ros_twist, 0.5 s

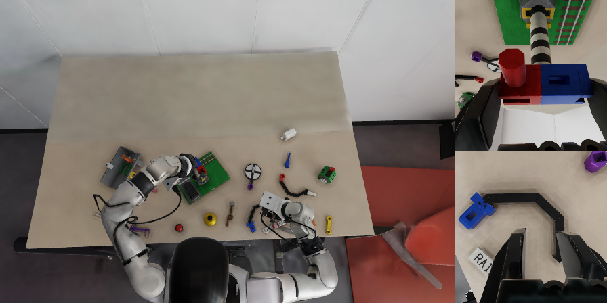R 248 -178 42, 17 46 -87, 94 -34 0, 26. L 360 60 137, 30 -41 -86, 80 60 -1, 66. Camera 26 -43 1092, 38 1 -92, 4 -100 1

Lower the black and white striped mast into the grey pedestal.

right_twist: {linear: {x: 0.000, y: 0.000, z: 0.000}, angular: {x: 0.00, y: 0.00, z: 0.00}}
right_gripper: {position: 0.026}
left_twist: {linear: {x: -0.002, y: 0.000, z: -0.003}, angular: {x: 0.00, y: -0.02, z: 0.00}}
left_gripper: {position: 0.025}
